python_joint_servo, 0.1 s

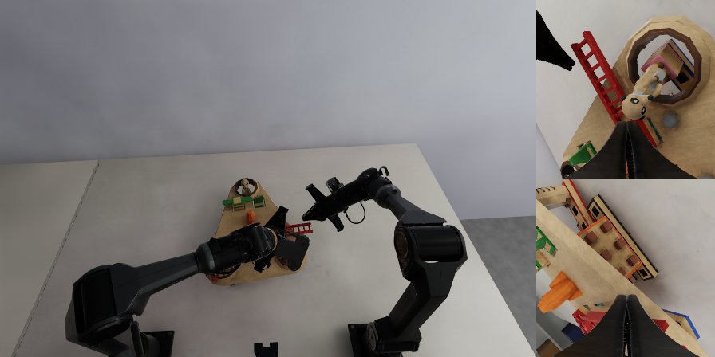R joints 0 104 -66 50 65 9, 333 -148 143, 5 71 -71, -55 -57 -61, 0. L joints -65 99 -79 20 52 45, 232 -56 209, 44 -26 -86, -74 43 -51, 0. Camera -96 -35 887, 62 0 -79, -3 -100 -3
right.servo_j([-0.004, 1.818, -1.144, 0.866, 1.135, 0.158])
right.gripper.move(0.000)
left.servo_j([-1.141, 1.725, -1.384, 0.350, 0.900, 0.784])
left.gripper.move(0.000)

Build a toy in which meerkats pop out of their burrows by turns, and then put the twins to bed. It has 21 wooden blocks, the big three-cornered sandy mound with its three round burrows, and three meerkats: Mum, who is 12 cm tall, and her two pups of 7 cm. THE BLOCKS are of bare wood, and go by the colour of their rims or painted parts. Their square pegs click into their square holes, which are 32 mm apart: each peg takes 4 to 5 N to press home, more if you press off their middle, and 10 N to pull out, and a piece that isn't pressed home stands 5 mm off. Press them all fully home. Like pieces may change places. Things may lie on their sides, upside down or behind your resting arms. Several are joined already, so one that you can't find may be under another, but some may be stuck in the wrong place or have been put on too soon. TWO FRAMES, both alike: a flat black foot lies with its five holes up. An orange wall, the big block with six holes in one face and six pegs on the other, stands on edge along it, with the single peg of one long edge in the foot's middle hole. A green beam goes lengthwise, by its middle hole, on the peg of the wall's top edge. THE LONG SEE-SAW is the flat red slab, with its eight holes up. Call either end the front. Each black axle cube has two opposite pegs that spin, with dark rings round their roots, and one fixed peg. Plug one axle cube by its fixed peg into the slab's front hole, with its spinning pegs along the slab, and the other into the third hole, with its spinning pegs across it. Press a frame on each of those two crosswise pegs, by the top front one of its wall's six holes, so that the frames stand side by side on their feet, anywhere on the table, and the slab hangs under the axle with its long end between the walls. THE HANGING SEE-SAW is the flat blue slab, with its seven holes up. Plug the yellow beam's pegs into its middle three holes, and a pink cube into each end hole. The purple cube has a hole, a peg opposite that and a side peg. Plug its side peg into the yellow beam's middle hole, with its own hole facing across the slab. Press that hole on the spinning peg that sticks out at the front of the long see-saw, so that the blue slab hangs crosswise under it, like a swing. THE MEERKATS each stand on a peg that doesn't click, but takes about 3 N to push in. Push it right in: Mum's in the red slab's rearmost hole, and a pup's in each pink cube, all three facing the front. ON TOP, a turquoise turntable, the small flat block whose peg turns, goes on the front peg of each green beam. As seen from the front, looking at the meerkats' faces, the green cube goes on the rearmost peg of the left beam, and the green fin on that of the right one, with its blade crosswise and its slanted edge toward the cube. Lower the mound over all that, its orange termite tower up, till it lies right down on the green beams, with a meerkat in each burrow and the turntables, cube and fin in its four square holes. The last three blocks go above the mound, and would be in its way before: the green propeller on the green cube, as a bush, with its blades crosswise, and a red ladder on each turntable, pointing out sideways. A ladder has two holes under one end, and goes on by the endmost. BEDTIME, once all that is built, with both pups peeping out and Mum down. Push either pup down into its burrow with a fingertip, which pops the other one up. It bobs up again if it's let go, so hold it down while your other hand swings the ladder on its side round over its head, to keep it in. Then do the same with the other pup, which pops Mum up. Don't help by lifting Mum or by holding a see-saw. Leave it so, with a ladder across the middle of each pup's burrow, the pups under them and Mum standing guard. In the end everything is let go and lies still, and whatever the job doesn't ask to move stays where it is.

right.servo_j([-0.008, 1.793, -1.107, 0.870, 1.114, 0.153])
left.servo_j([-1.141, 1.734, -1.370, 0.358, 0.881, 0.769])
